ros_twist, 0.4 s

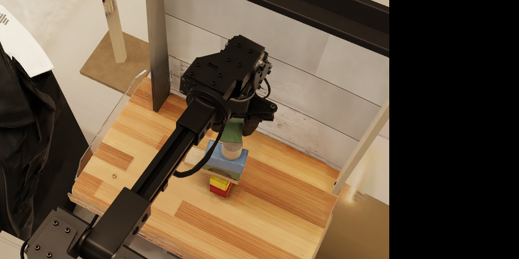R 313 -31 214, 0 2 -100, -35 94 2, 29. Camera -4 -128 874, 39 19 -90, 43 -90 0

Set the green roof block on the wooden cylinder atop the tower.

twist: {linear: {x: -0.002, y: -0.003, z: -0.027}, angular: {x: 0.00, y: -0.01, z: 0.00}}
gripper: {position: 0.023}
